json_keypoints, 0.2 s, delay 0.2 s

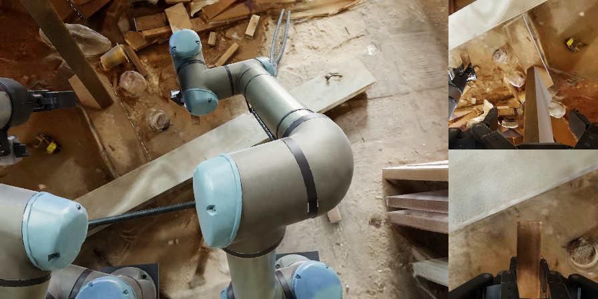R 551 25 118, -2 -2 -100, -2 100 -2, 28. L 381 293 512, 50 0 -87, -1 100 0, 87. Camera 75 -1 1067, 32 -6 -95, -7 -100 4
{"right": {"points": [554.4, 26.7, 238.0, 551.9, 0.7, 118.4, 550.9, 48.7, 117.6]}, "left": {"points": [321.4, 293.2, 616.6, 380.6, 347.0, 512.3, 381.3, 239.8, 512.5]}}

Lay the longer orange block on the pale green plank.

{"right": {"points": [437.2, 24.5, 259.2, 434.7, 11.9, 139.5, 440.3, 31.4, 139.0]}}
